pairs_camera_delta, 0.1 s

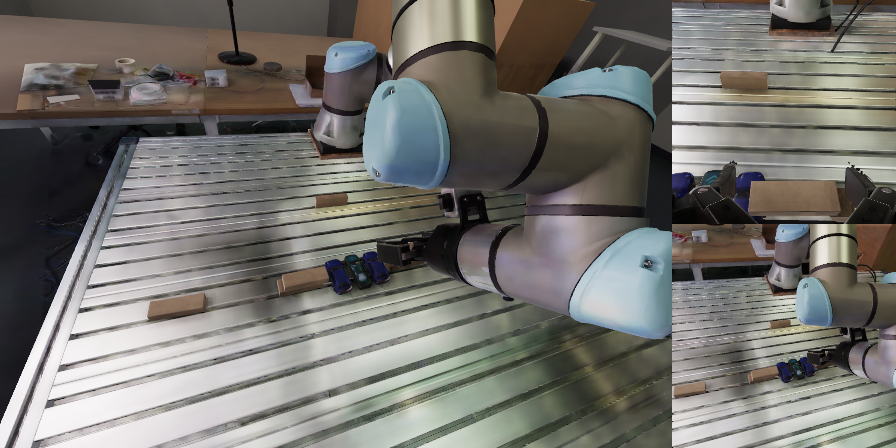R 119 32 479, -31 -3 95, 94 -15 31, 87. Camera 415, 12 -69 -72

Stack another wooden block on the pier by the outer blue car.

position x=-44 y=-45 z=+15 rotation rx=-0.2 ry=+0.5 rz=+0.5 grip=+1
